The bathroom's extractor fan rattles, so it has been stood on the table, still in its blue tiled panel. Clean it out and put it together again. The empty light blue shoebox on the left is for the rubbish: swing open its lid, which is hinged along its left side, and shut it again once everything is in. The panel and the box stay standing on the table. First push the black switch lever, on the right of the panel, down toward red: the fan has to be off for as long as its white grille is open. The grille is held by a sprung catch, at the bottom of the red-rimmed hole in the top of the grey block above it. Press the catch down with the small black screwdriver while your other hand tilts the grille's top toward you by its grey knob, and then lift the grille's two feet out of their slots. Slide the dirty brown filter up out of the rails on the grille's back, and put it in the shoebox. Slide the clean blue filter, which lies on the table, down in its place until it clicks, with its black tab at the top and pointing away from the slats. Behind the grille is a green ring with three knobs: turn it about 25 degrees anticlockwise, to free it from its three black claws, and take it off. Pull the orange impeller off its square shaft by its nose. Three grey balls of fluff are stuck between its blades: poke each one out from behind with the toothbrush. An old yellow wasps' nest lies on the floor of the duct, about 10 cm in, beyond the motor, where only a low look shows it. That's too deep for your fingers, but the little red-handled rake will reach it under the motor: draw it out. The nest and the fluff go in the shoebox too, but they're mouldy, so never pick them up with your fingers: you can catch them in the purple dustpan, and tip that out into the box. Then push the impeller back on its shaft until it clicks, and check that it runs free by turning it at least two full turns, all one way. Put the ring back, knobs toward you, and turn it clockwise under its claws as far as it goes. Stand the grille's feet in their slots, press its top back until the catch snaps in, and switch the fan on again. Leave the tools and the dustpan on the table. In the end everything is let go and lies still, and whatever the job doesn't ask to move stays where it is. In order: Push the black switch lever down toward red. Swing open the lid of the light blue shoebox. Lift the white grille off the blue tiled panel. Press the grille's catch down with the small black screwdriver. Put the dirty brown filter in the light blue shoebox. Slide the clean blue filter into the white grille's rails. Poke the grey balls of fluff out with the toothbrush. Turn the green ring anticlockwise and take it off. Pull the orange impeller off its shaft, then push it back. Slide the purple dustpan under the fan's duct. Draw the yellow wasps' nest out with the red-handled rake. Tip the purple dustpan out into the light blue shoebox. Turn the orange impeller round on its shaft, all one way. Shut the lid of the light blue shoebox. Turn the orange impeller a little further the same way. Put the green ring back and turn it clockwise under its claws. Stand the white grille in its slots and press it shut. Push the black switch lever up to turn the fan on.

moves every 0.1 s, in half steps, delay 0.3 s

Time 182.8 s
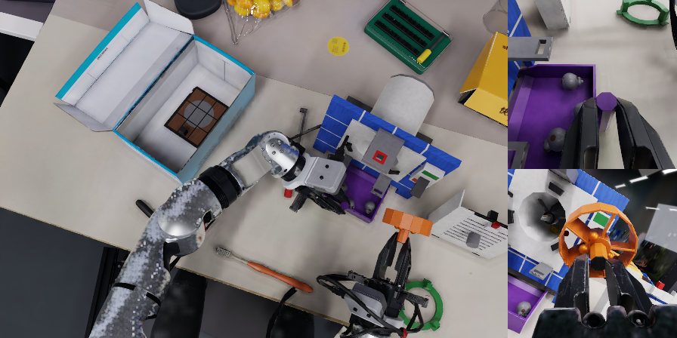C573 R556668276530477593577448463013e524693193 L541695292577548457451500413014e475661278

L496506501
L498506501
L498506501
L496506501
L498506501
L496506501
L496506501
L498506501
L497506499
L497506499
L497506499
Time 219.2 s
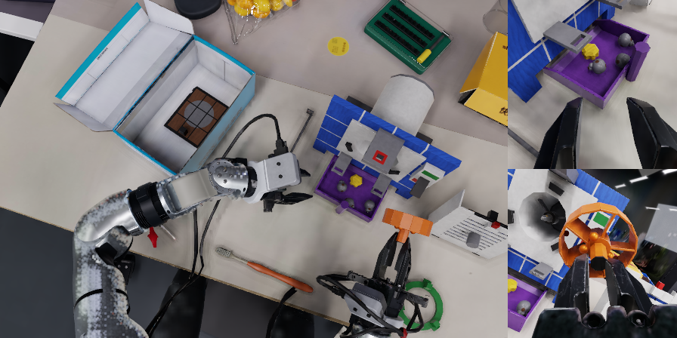C573 R556668276530477593577448463013e524693193 L526693301586551506506502400033e446665277

L512490498500528500500
L511490500502524499500
L512486498502526499500
L518484497502528499500
L514486499503528501500
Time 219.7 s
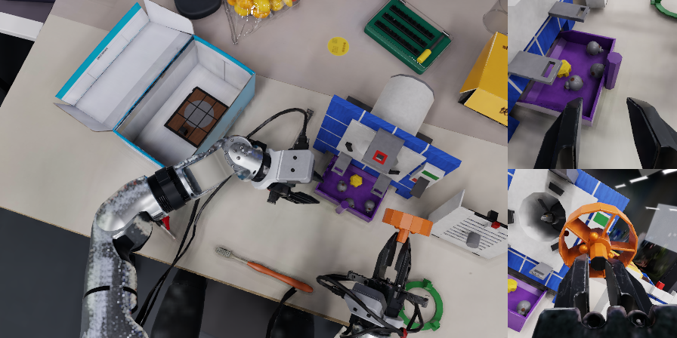C573 R556668276530477593577448463013e524693193 L529692298582553481477500403033e455662280

L514486499503528501500
L513486499503526501500
L508490503502516499500
L500492506502506499500
L500490506
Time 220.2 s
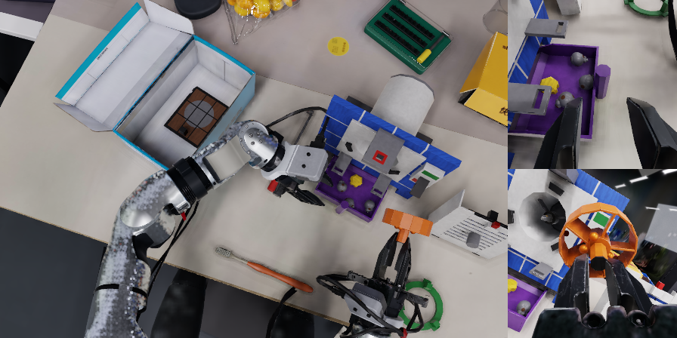C573 R556668276530477593577448463013e524693193 L533690296575555464457499410033e463660281

L503488503
L505486502
L505486502
L505488502
L505486502
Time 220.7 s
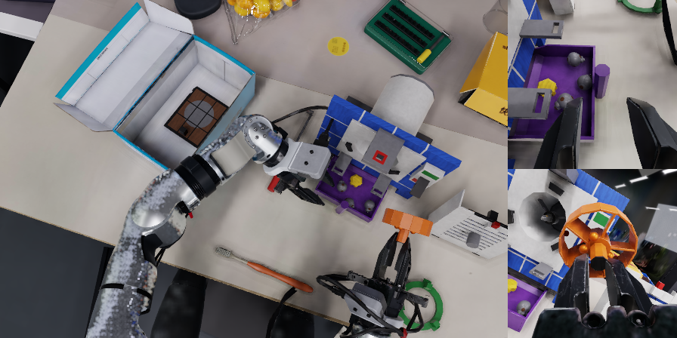C573 R556668276530477593577448463013e524693193 L533691296573555460453499412033e467659281

L505486502
L505488502
L505488502
L505486502
L505486502
L505486502
L505486502
L505486502
L505488502
L505486502
L505486502
L505486502
L505486502
L505486502
L504490500
L503492501
L503492501
L503492501
L503492501
L503492501
L503492501
L503492501
L503492501
L503492501
L503494501
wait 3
